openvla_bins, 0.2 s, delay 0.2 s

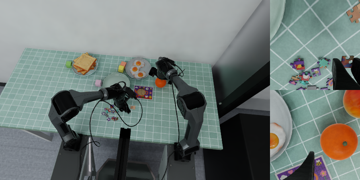R 165 -72 1032, 10 25 96, 88 43 -21, 99. L -79 108 987, -1 45 89, 69 65 -32, 19. Camera 979, 2 -46 -89

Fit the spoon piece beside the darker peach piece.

128 128 128 128 128 128 255 142 128 132 128 114 102 46
